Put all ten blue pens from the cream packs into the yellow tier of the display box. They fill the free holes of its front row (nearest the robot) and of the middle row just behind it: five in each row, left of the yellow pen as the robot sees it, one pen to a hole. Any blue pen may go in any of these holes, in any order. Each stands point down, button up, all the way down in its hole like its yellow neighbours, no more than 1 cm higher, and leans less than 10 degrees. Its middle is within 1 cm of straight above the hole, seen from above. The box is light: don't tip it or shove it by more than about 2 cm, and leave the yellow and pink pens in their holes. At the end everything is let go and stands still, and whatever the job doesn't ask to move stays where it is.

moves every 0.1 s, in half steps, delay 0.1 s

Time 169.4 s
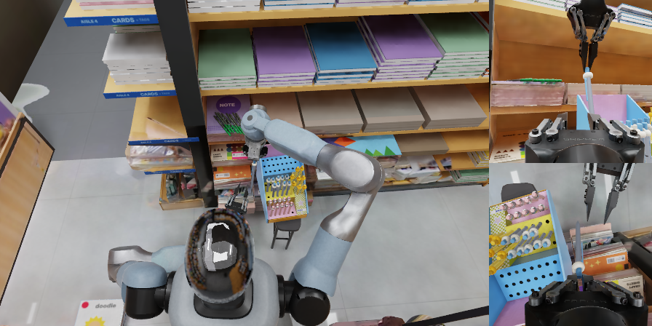C557 R517753419501597525400499508009e580655343 L503771404528487595596500472031e393774319

R577550429540464501492 L416498504e431460459
R558564438534470500492 L414500506e433456454
R529564452530472500492 L416500506
R508548469516482501492 L440498504
R502538478502494500492 L464498500
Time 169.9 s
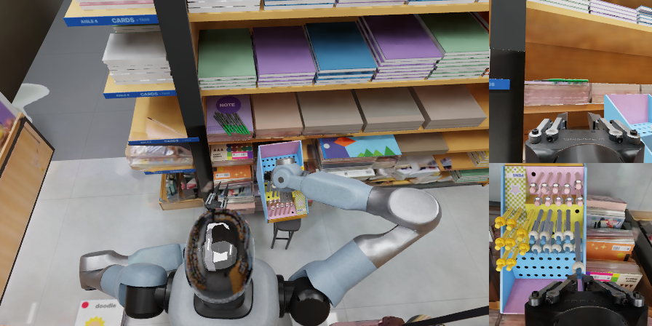C557 R532763409490583555402500482009e610666325 L483771406528487595596500472031e377764311

R498512496 L488500499
R500506498 L496500500
hold
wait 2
R500504498502500500492
R502506496504500500492
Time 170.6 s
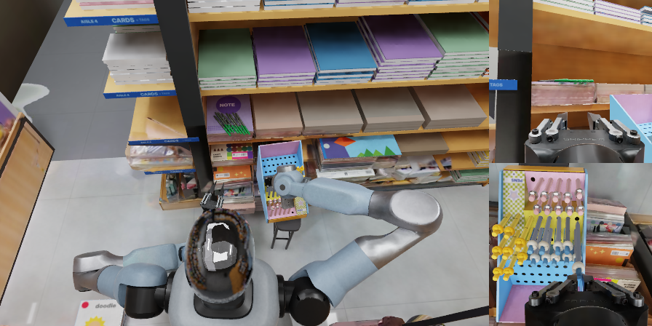C557 R532766408489582556402501480009e612668325 L480771406528487595596501472031e374761310

R501512488504498500492
R503512488506498500492
R501512490
R502510494
R500510502
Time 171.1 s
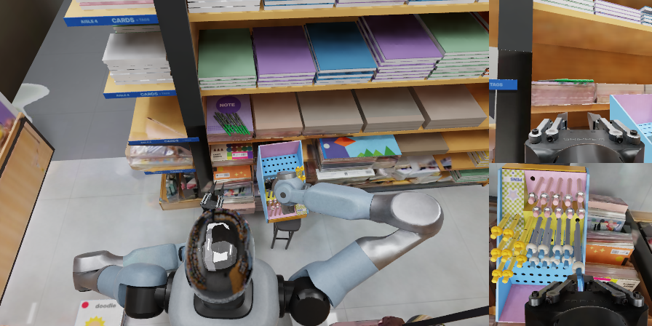C557 R532768406489580559402502479009e613670324 L480771406528487595596500472031e374761310

R500512506
R500512506
R500508506
R500510504
R500512502
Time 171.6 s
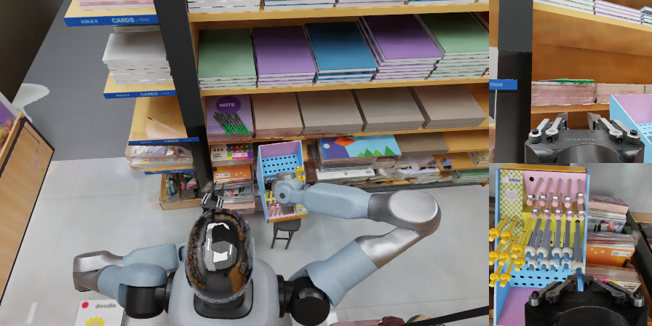C557 R532771407489580559402502479009e613670326 L480771406528487595596500472031e374761310

R502512500
R502506500
hold
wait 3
R500506500
R500512500
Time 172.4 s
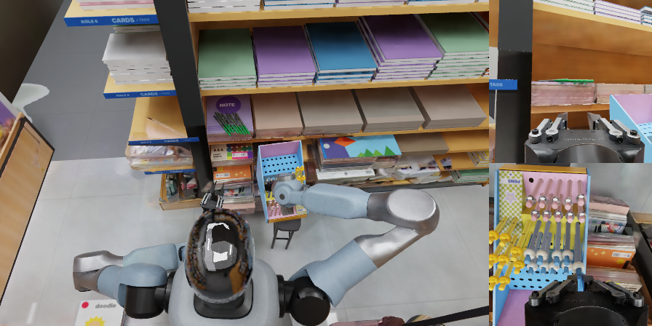C557 R532772407489580559402502479009e612671327 L480771406528487595596500472031e374761310

R500524500
R500532500
R500530500
R500522500
R500510502500500500514
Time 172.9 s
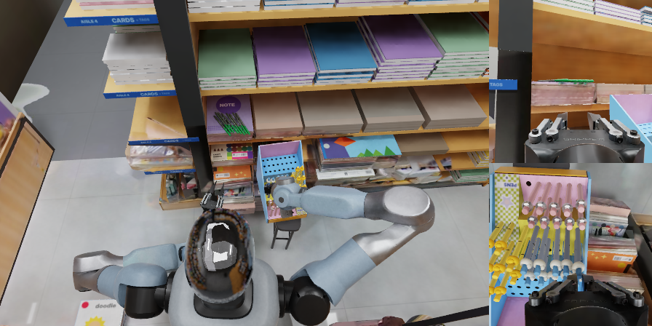C557 R532778407489580559402502479009e612673329 L480771406528487595596500472031e374761310

R502502500500500500509
R502482498500502500507
R502466496
R499452492
R501450488
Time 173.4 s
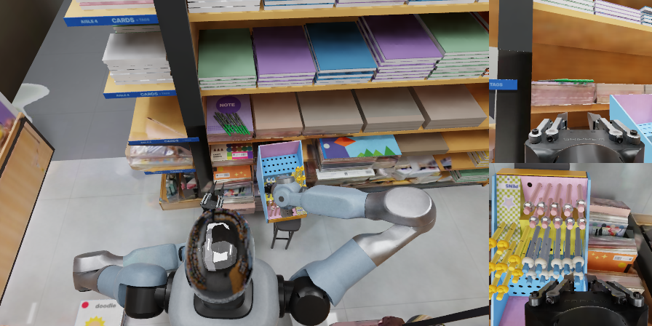C557 R532775406489580559402502480017e612672327 L480771406528487595596500472031e374761310

R502440474502498500513
R505430462502498500513
R503430460502498500510
R504436464
R502458476
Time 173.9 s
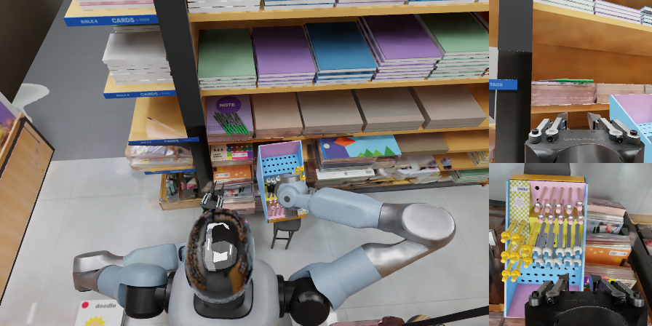C557 R534761399489580559402502480029e617669316 L480771406528487595596500472031e374761310

R499476488
R500490494
R500494498
hold
hold
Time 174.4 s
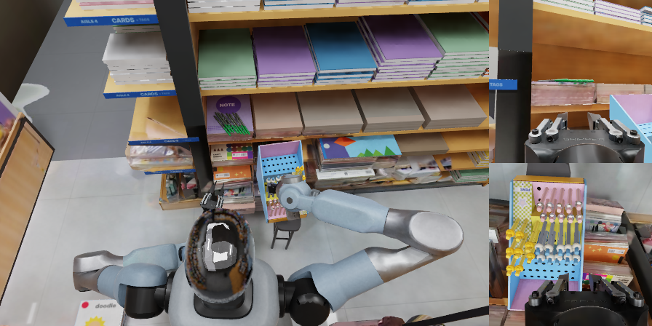C557 R534757396489580559402502479030e619669312 L480771406528487595596500472031e374761310

hold
hold
hold
hold
hold
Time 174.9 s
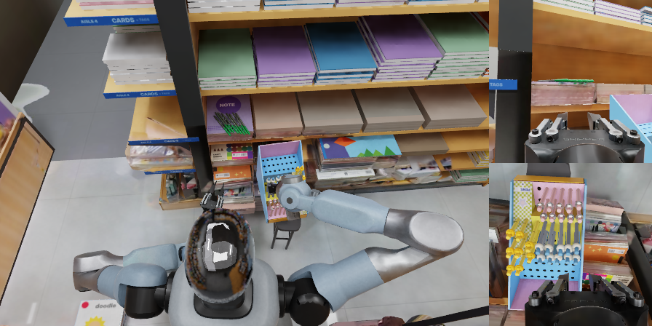C557 R534757396489580559402502479030e619669312 L480771406528487595596500472031e374761310

hold
hold
hold
hold
hold
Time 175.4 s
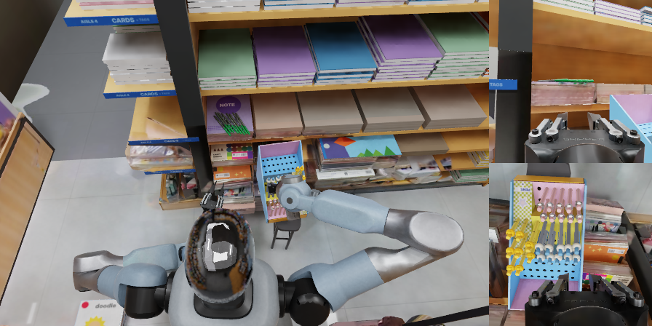C557 R534757396489580559402502479030e619669312 L480771406528487595596500472031e374761310

done
